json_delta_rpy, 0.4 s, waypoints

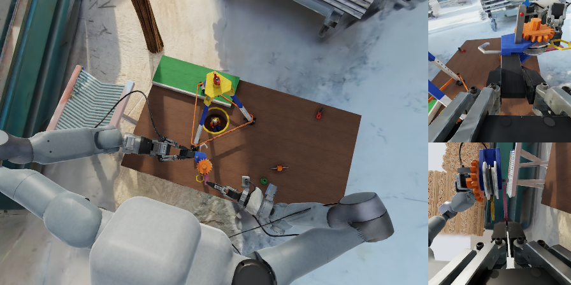R 229 -27 386, 11 99 -3, 15 -5 -99, 3. L 308 71 408, 18 -93 -31, -98 -15 -14, 24. Camera 115 -83 1541, 23 7 -97, 30 -95 0

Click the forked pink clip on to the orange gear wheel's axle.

{"right": {"position": {"x": 3.6, "y": 2.0, "z": 0.3}, "rotation": {"roll": 0.1, "pitch": 0.0, "yaw": 0.1}, "grip": 0.00}, "left": {"position": {"x": -0.5, "y": -0.8, "z": -0.1}, "rotation": {"roll": 0.1, "pitch": 0.0, "yaw": 0.0}, "grip": 0.00}}
